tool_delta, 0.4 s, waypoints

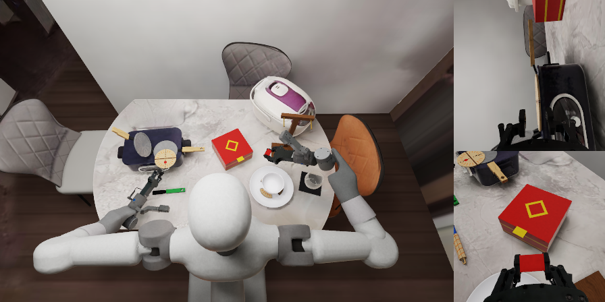R 188 986 510, -74 55 39, 47 0 88, 30. L -337 1091 457, 48 2 88, -2 100 -1, 29. Camera 1202, -1 88 47, 100 1 0

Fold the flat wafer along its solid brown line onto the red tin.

R500500500500500500488 L501507537500500500499
